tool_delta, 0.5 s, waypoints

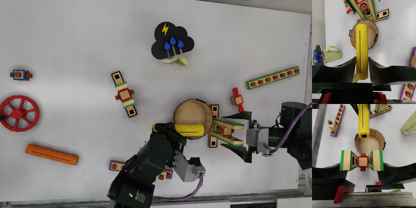R 329 600 -126, -87 49 1, 2 1 100, 86. L 146 587 -118, 76 61 24, -5 42 -91, 38. Camera 702, 16 98 -6, 99 -16 0

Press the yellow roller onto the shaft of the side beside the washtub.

R500502499500499498497 L500500499500500499488
